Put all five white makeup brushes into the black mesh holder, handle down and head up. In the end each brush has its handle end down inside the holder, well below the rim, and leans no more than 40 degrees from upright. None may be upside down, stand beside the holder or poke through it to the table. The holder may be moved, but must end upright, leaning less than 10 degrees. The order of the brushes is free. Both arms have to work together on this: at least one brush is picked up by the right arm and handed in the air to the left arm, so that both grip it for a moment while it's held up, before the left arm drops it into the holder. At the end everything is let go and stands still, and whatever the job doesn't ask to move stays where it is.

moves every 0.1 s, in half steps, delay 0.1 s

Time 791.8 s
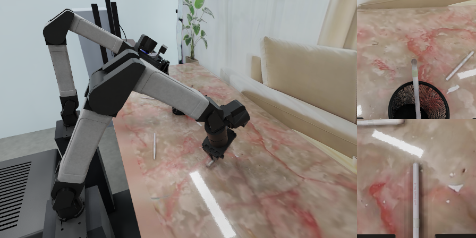C534 R531631382527585546573513433005 L491605466583554490501480402030

R512390553537528520496 L468462560516526518500
R505398554536528524496 L474486567515528521500
R499404554534528527496 L474514567513526527500
R498404556534528527496 L473524569513526527500
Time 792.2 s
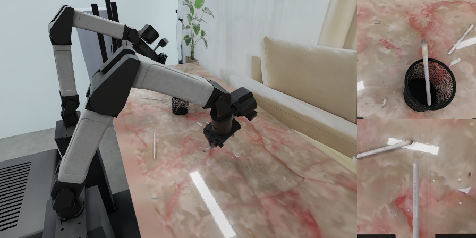C534 R529621387520583552559532426005 L482603473569570482495480402030

R496402557534528527496 L475524570513526527500
R493400558534528527496 L477524575514524528500
R490400559533528529496 L477532579516522529500
R489402558533528529496 L476542579517522531500
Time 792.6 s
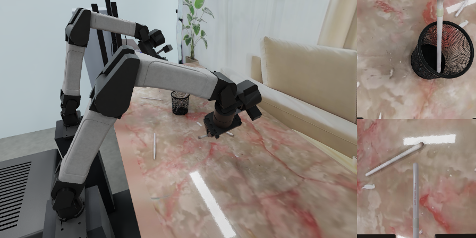C534 R525613392512581558538550422005 L475609480549583474488477403030

R485402561533526531496 L474552576516522533500
R479402565532524533496 L475558574516520535500
R478402567531524535496 L480554563514518530500
R478402569531524535496 L486550555513514525500
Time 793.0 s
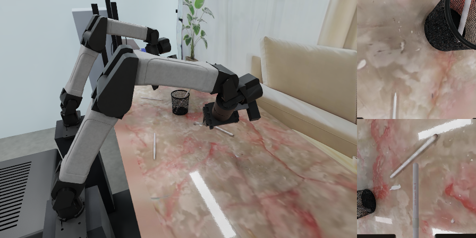C534 R521605398505577564515563424005 L470619487527592472483476404030

R478402569528522536496 L491534542513512516500
R476402568528522538496 L495524533510508513500
R476402568528522538496 L499510523508506506500
R473402569527522539496 L505502519506504500500
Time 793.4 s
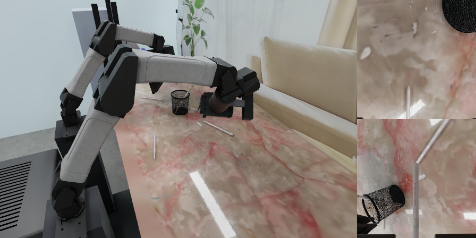C534 R516598407497571570490570429005 L468626491515595474480477405030

R471402570524520541496 L505498515
R471400570523518542496 L505498515
R472402573523518542496 L505498513
R472404573523518544496 L505498513
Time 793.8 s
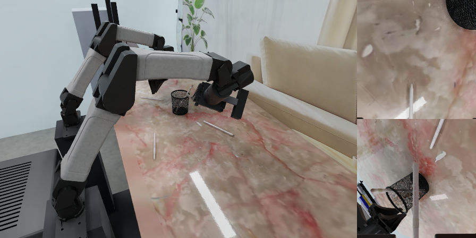C534 R510590418488564576463568437005 L467626492514596475480478404030

R472406577520516545496 L504498510
R473406580520514545496 L504500506
R474410582517512546496
R474412582517512548496
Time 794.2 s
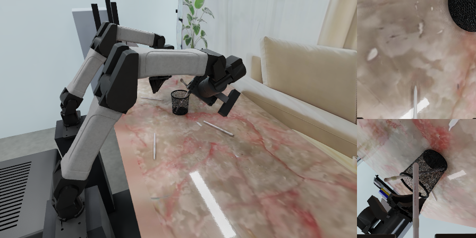C534 R505585428480558579444560442005 L468626493515596476479480404030

R475418585515510547496
R475422585512508549496
R483428560512504533496
R486434553509504530496
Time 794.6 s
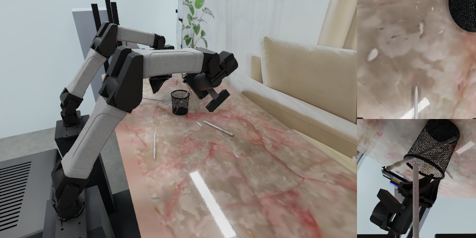C534 R501581441470551581428543446005 L469626493515596476478480404030

R488434549511502526496
R489436547510502524496
R484440539509500519496
R482446533511498515496
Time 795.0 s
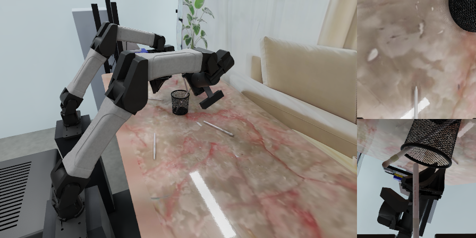C534 R500579449465547581420531448005 L469626493515596476478480404030

R487448527510498513496
R490450524511498509496
R491452520512498507496
R489450517511496505496
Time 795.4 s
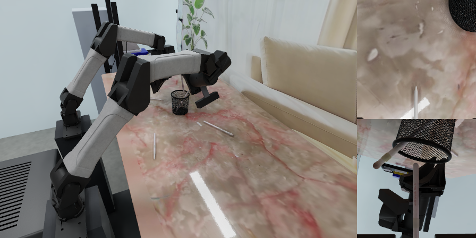C534 R498580453461544581417522448005 L469626493515596476478480404030

R489452515511496505496
R488456512511496505496
R489458511512496503496
R491456507513496499496
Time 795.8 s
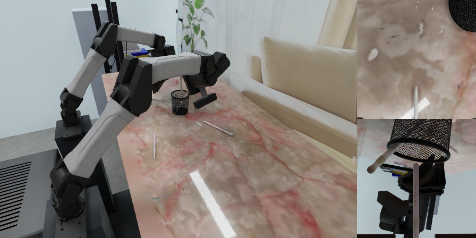C534 R498581455459543580416517448005 L468626493515596476478480404030

R491454505514496497496
R492454503512496497496
R491456501510496496496
R491458501510496496496
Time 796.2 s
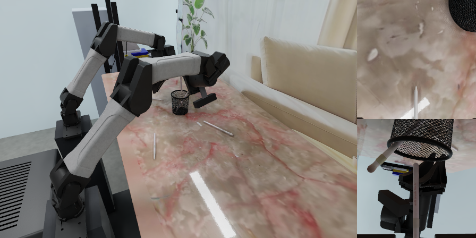C534 R498581456459542581416516449005 L468626493515596476478480404030

R491454501513496495496
R493456501511496494496
R493462501509498495496
R494470500506498496496
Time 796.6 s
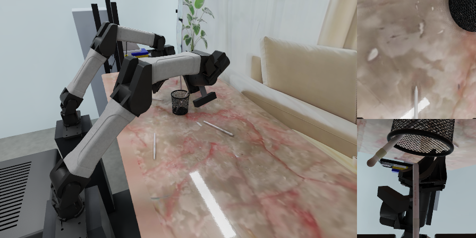C534 R497578456458540581417518448005 L468626493515596476479480404030

R496486498
R497486497
R499488497
R499490497
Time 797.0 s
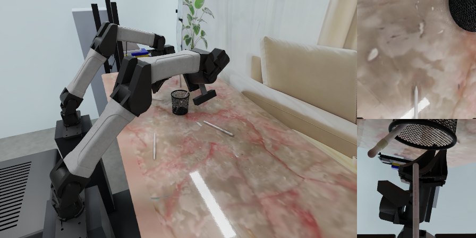C534 R497577457457539582417519448005 L468626493515596476479480404030

R499490497
R499490497
R499490497
R501490498
R501490498
R501492498
hold
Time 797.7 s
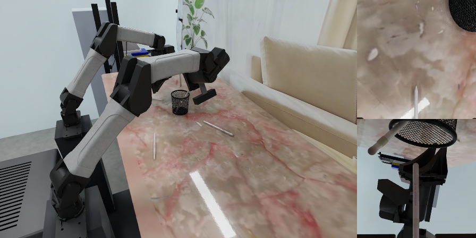C534 R497576457458539582417519448005 L468626493515596476479480404030

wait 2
R497518501 L503512493
R497538503 L508524486
R494570504 L507538479
R492600508492500508496 L501552472
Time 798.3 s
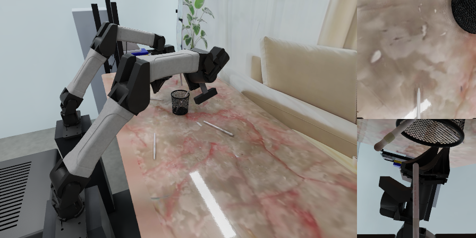C534 R497576457459538583418525449005 L470627494517596477479481404030

R489610511492500510496 L496550472495500507500
R487602510491500511496 L496540472495502507500
R488590508489502511496 L497532475496502505500
R491568505489502511496 L497526475496502505500
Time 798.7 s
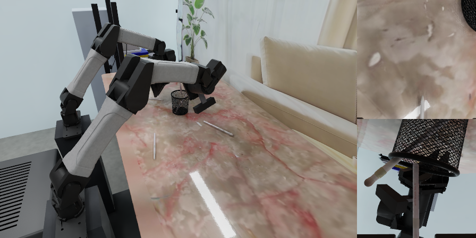C534 R496587458459537583419526448005 L470632494517596477480481404030

R494566504489502511496 L497524475496502505500
R496564505490502509496 L497522477496504505500
R494572504490502509496 L497524477496504505500
R494574504489502511496 L497524477496504505500
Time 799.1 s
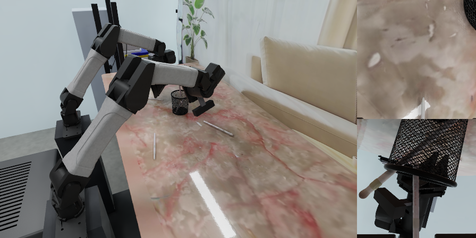C534 R496590459459537584419527448005 L470633494517596477480481404030

R492574503488502512496 L497522477496504505500
R494574504488502512496 L497520477497504503500
R494576504486502512496 L497520477497504503500
R494574504486502512496 L498512480
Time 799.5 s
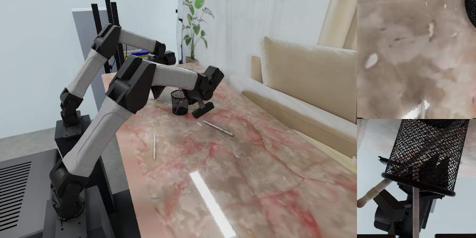C534 R496593459459536584419527449005 L469635493516596477480480404030

R494576504486502512496 L499508482
R495576502486502512496 L499508482
R495574502486502512496 L499508482
R495572502486502512496 L499508482
